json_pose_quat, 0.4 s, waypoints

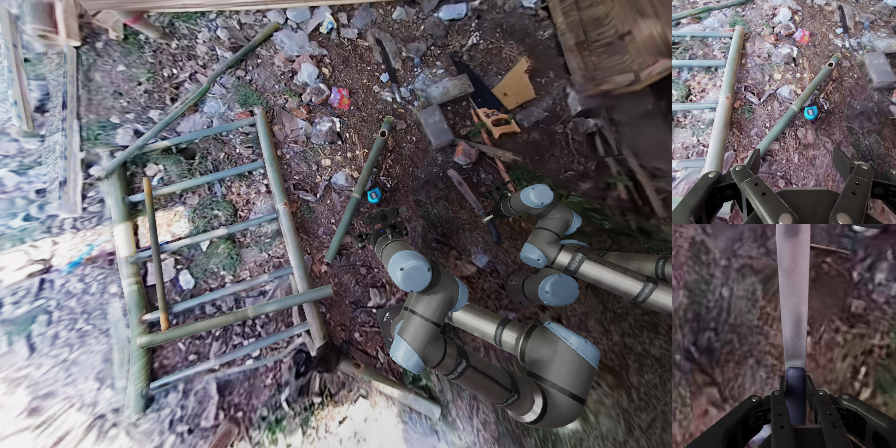R 336 -187 116, 0 0 -100, 26 -96 0, 27. L 374 343 434, 48 -2 -88, 1 -100 3, 87. Camera 255 494 1256, 19 -5 -98, -26 -96 0
{"right": {"position": [0.336, -0.187, 0.116], "rotation": [0.000, 0.991, 0.133, 0.001], "gripper": 0.027}, "left": {"position": [0.374, 0.343, 0.434], "rotation": [0.011, 0.969, 0.010, 0.248], "gripper": 0.087}}

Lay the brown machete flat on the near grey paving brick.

{"right": {"position": [0.460, -0.137, 0.169], "rotation": [0.003, 0.993, 0.117, 0.000], "gripper": 0.000}}
